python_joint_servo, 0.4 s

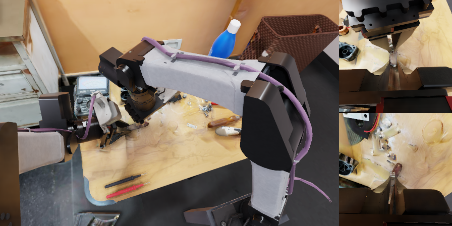R joints 35 123 96 -66 13 104, 332 -1 30, 8 -20 -98, -93 -37 0, 9. L joints -7 111 42 20 69 47, 322 39 18, 11 -96 -27, -99 -12 0, 19. Camera 92 72 554, 40 -28 -87, -30 -94 16
right.servo_j([0.611, 2.142, 1.674, -1.154, 0.219, 1.808])
right.gripper.move(0.009)
left.servo_j([-0.129, 1.936, 0.732, 0.346, 1.209, 0.823])
left.gripper.move(0.019)

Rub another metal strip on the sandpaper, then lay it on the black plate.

right.servo_j([0.556, 2.108, 1.577, -1.119, 0.276, 1.757])
right.gripper.move(0.000)
left.servo_j([-0.136, 1.938, 0.731, 0.343, 1.193, 0.821])
left.gripper.move(0.007)
